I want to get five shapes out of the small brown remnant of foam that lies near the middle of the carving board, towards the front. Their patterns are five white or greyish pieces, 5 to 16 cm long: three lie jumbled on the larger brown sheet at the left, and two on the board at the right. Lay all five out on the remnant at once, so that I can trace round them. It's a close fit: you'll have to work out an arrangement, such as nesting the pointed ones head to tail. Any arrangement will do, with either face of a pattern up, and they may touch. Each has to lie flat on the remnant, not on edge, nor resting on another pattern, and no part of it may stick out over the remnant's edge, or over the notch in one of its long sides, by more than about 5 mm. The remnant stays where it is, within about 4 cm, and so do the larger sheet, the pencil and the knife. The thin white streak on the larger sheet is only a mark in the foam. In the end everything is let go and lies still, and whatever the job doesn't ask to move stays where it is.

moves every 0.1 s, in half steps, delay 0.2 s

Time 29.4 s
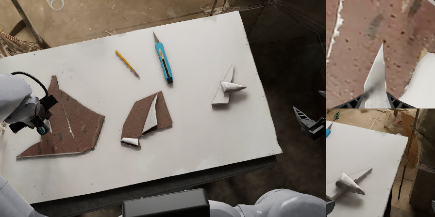C578 R596728300459559570586499551079e611659185 L417766297500600499418500442016e417630269

L624488521500562498500
L627496520500558500500
L629502518500556500500
L628502516500556500500
L626504515500558500500
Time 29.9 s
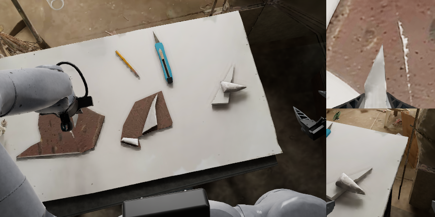C578 R596728300459559570586499551079e611659185 L445763303500600501400500491016e432626275

L627506518500558500500
L623514519500556500500
L617522518500556500500
L588528511500542500500
L564530508500528498500
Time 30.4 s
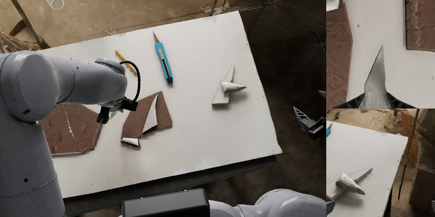C578 R596728300459559570586499551079e611659185 L475765307499600500409499541016e449629282

L532520503498512498500
L514508501
hold
hold
hold
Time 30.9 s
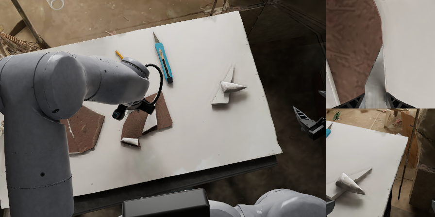C578 R596728300459559570586499551079e611659185 L483769308500600500414500551016e457635284

hold
L502518498
L503536497
L501542496
L498540498
L498530502
L498522500
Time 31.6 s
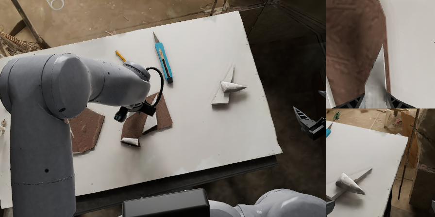C578 R596728300459559570586499551079e611659185 L483776308500600500414500551016e458640285

L500512502
L500504502
L500502502502502500514
L500502502502502500506
hold
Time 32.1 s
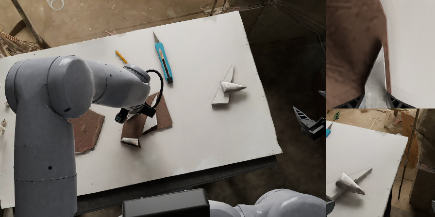C578 R596728300459559570586499551079e611659185 L483779308500600500414500551020e458643286

hold
hold
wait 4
L500476500
L500452500
R479516512487486493500 L489420502500498500510
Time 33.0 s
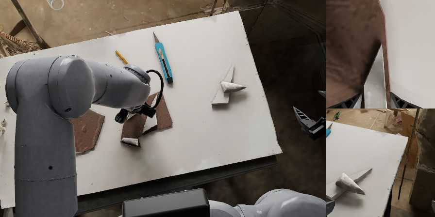C578 R596728300459559570586499551079e613659188 L483778307500600500415500552022e458640285

R456532523475474484500 L478400497500498500510
R423548542463454471488 L447408490500498500518
R402560552457442464488 L420424482500500500513
R390562562458434456485 L395450475500498500518
R388566561460434450491 L390466472502496498512
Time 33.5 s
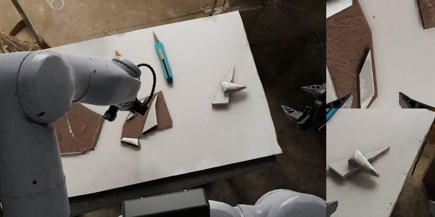C578 R585738307458581540570501571068e620657211 L473758304500600500415500552042e451624279

R386564561467434448488 L386474467500496500516
R389564559473434447492 L388474467500498500511
R410552544481448457492 L391474472500498500515
R429540534487462466500 L394476470500496500511
R464522515494480482500 L418482480500496500510
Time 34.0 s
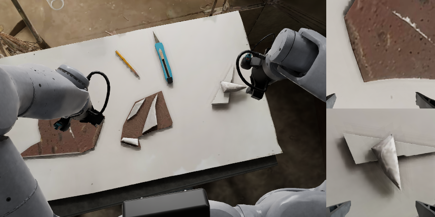C578 R562754321490600499527503596050e617654264 L445752296499600500415500553067e437614271

R483508504499492496500 L442486485500496498505
L473492494
Re495492505 L490496498
Re495492505
R501498504
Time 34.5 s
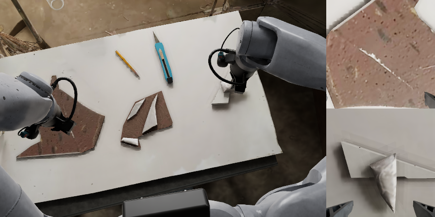C578 R557757322497600496519505598048e608653278 L432749293500600500414500551077e431610265

hold
hold
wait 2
R494522501
R485542501500498500500
R479562495498496500500
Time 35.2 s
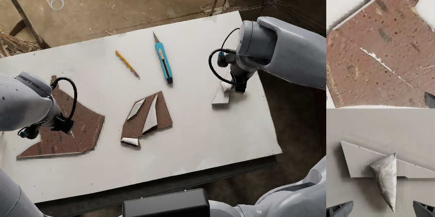C578 R557758323498600497519503598048e606654280 L432749293500600500414500551077e430610265

R474574496498494500500
R481568494
R488558491
R495542495
R497530493e483506511
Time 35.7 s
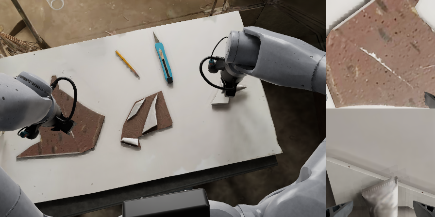C578 R553773323498600497516504599048e601660284 L432749293500600500414500551077e430610265

R498514498498500500479e488498510
R502504500500500498479
R500500502500500500488
R498500498500500500494
R498478498500500500495
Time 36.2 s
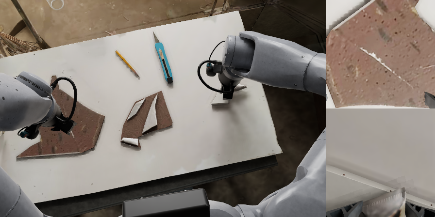C578 R553777323498600496517504599032e598661286 L432749293500600500414500551077e430610265

R498456498500500500495
R500448502500500500505
R502450502
R502472500
R502490500
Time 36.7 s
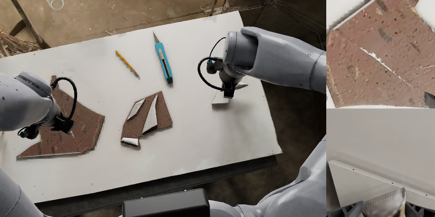C578 R552768322498600496516505599032e600658285 L432749293500600500414500551077e430610265

hold
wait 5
R486490491500484500500
R469480481500468500500
R449480472502442500500
R438488466502422500500
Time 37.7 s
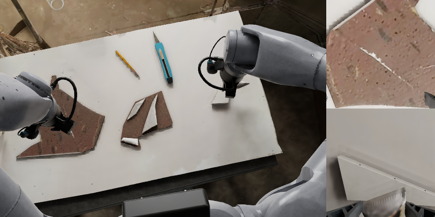C578 R550765320499600496506505600032e599654286 L432749293500600500414500551077e430610265

R424494455502414500500
R417496451502412500500
R412498444500412500500
R410498443502414500500
R414502446502414502500
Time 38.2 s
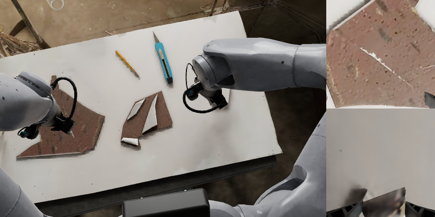C578 R532763310501600498436502577032e587649293 L432749293500600500414500551077e430610265

R421506448500412502500
R427518451500416500500
R427526451502418500500
R443534461500436500500
R460538469498452500500
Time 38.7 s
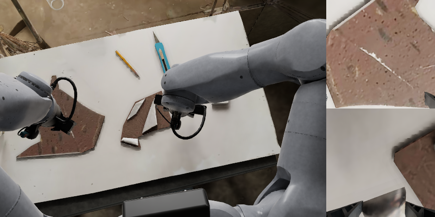C578 R512766298500600501401500510032e569647299 L432749293500600500414500551077e430610265

R479524483500476500500
R492510490500494500500
R497502497
R498502498
hold
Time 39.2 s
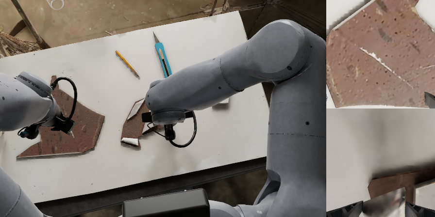C578 R508771295500600501401500490032e559650301 L432749293500600500414500551077e430610265

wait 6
R499518496
R497536493
R500538492
R501528496
R500514500
R500506500
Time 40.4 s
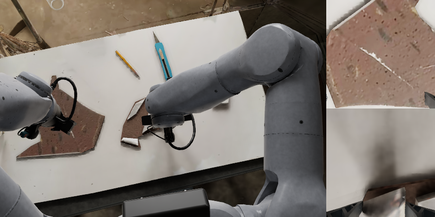C578 R507777293500600500401500490032e557653301 L432749293500600500414500551077e430610265

R500502500500500500514
R500502500500500500508
hold
hold
hold
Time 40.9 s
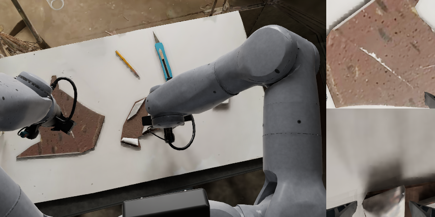C578 R507778293500600500401500490040e557654301 L432749293500600500414500551077e430610265

hold
R500474500
R500448500
R529428519500518502500
R558424535500536502500
R588450554502542500508
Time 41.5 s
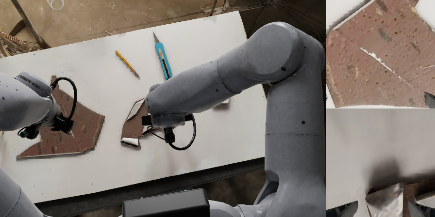C578 R509770293500600499400500494040e562649300 L432749293500600500414500551077e430610265

R605478562502542500508
R618494561500542500509
R617498563500542500505
R613502562502540500506
R610504559502538500500
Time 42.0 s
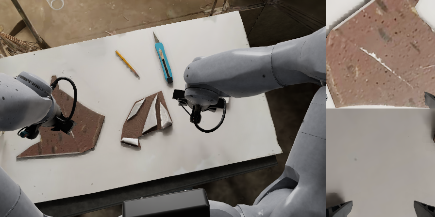C578 R535764307500600499404500529052e583642295 L432749293500600500414500551077e430610265

R586506546500530500500
R562506534500522500500
R531502517500510500500
R511500506e512508492
Re509506496
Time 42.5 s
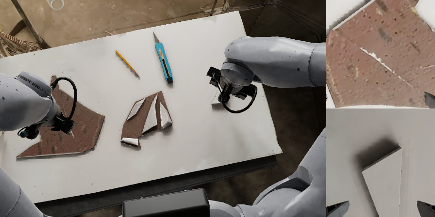C578 R553766317500600499413500548055e594643289 L432749293500600500414500551077e430610265

hold
hold
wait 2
R492522488
R487542477
R487556475
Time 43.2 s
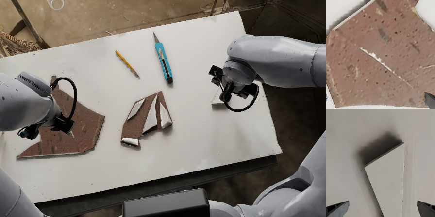C578 R553767317500600500413500549055e595645289 L432749293500600500414500551077e430610265

R490558481
R494546489
R497532493
R498516502502500500482
R498506502502500500482
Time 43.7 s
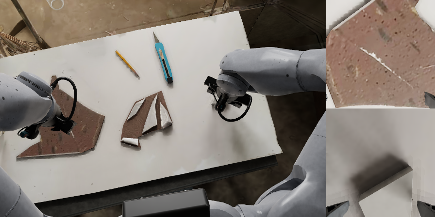C578 R551779313500600499413500549055e592651291 L432749293500600500414500551077e430610265

R498500500500500500489
R498500500500500500494
R498478500500500500494
R498458500500500500494
R497448503502500500504
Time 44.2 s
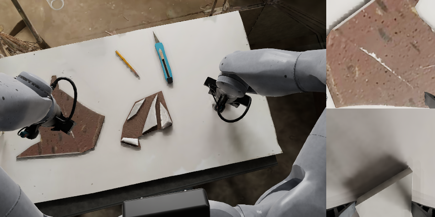C578 R551778312500600499413501549043e592651291 L432749293500600500414500551077e430610265

R499450504
R499470504
R500488502
hold
hold
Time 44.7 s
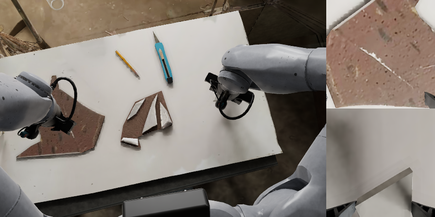C578 R551770313500600500413500549043e594646289 L432749293500600500414500551077e430610265

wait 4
R483482494500502500500
R468462489
R423464477500504502500
R389478465500506502500
R371492453500502502500
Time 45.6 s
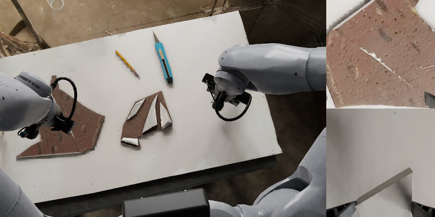C578 R544764311501600500415500553043e591645291 L432749293500600500414500551077e430610265

R370500449500500500500
R370502449498500500500
R368502448498500502500
R368506450500502502500
R368508446
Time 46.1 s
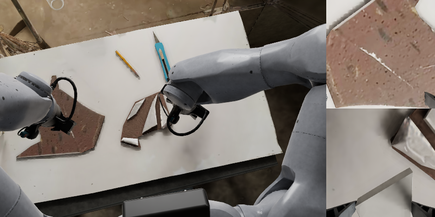C578 R513763300500600500418500557043e572650298 L432749293500600500414500551077e430610265

R374520448500500502500
R380530451500502502500
R408536461
R433536471498500502500
R467522484
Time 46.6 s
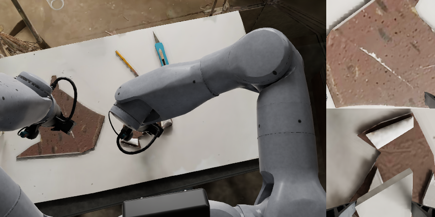C578 R485768289500600500419500559043e551659301 L432749293500600500414500551077e430610265

R485508493
R494502499
R494500499
R494500499
R496500499
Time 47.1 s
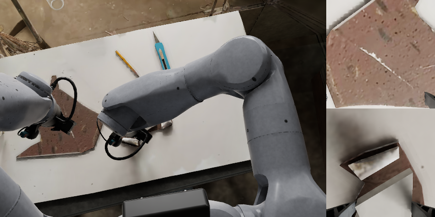C578 R481771288500600499420500560043e545664299 L432749293500600500414500551077e430610265

hold
R496500499
R496500499
R496500499
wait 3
R500520500
R500538502
R502538498
R502530498
R502516498
R502508498
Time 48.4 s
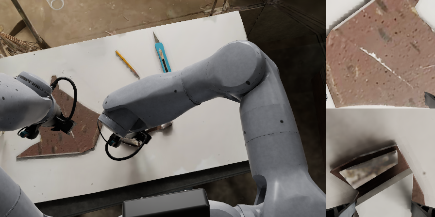C578 R480777288499600499420500560043e544667299 L432749293500600500414500551077e430610265

R500502500502500498514
R502502500502500498507
hold
hold
hold
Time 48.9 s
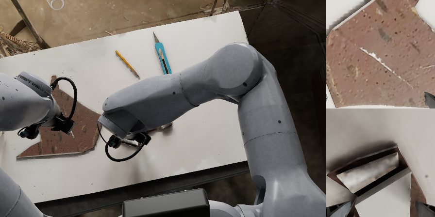C578 R480778288500600500420500560050e543667298 L432749293500600500414500551077e430610265

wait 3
R500472500
R500444500
R520412513500500502505
R542394522500500502505
R582416538502502500508
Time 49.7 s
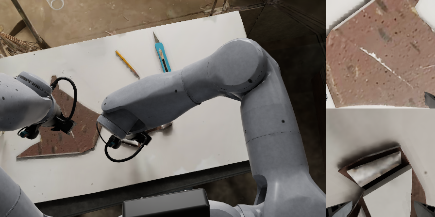C578 R482769287500600499419501559051e548662299 L432749293500600500414500551077e430610265

R609446546502502500505
R628470549500502498507
R632476550502502500505
R633478548502504500508
R631478547500506500505
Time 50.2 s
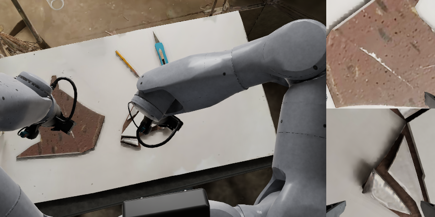C578 R508756296500600500419500558063e571647298 L432749293500600500414500551077e430610265

R631478547500504500507
R631478547502504500505
R629478545502504500507
R625478544500504500505
R599482536500506500505
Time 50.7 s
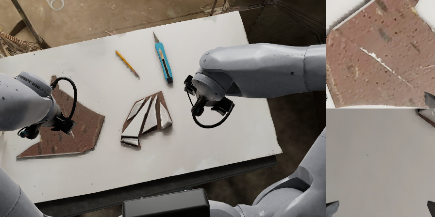C578 R541751306500600500418500558074e596639287 L432749293500600500414500551077e430610265

R573486530502506500500
R537492516
R512496509
R502498502
hold
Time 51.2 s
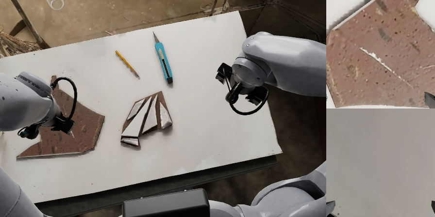C578 R556749311500600499420500560078e607638277 L432749293500600500414500551077e430610265

hold
hold
hold
hold
hold
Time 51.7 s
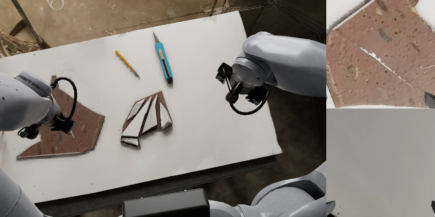C578 R556749311499600500420500560078e607638277 L432749293500600500414500551077e430610265

hold
hold
hold
hold
hold
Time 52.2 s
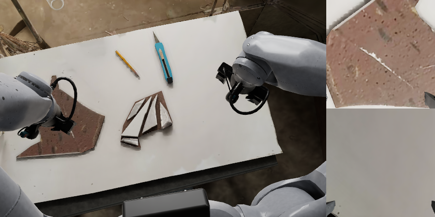C578 R556749312500600500420500560078e607638277 L432749293500600500414500551077e430610265

hold
hold
hold
hold
hold
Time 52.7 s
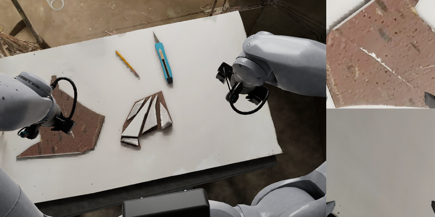C578 R556749312500600500420500560078e607638277 L432749293500600500414500551077e430610265

done
